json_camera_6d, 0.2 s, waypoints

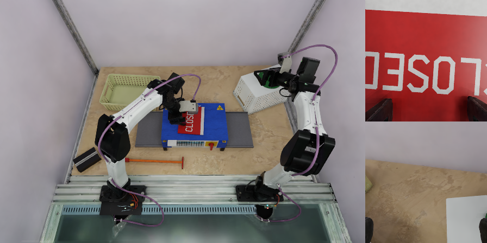R 357 -218 877, -49 -48 73, 87 -22 44, 88. L 5 -18 927, 43 44 79, 0 88 -48, 61. Camera 949, -1 -50 -87
{"right": {"position": [0.357, -0.218, 0.877], "rotation": [0.050, -0.847, -0.529, 0.870, -0.223, 0.439], "gripper": 0.088}, "left": {"position": [0.005, -0.018, 0.927], "rotation": [0.905, -0.202, -0.374, -0.004, 0.876, -0.482], "gripper": 0.061}}

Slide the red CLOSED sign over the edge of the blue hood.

{"right": {"position": [0.357, -0.219, 0.876], "rotation": [0.050, -0.847, -0.530, 0.870, -0.224, 0.439], "gripper": 0.088}, "left": {"position": [0.023, -0.018, 0.918], "rotation": [0.912, -0.201, -0.358, -0.011, 0.861, -0.509], "gripper": 0.060}}
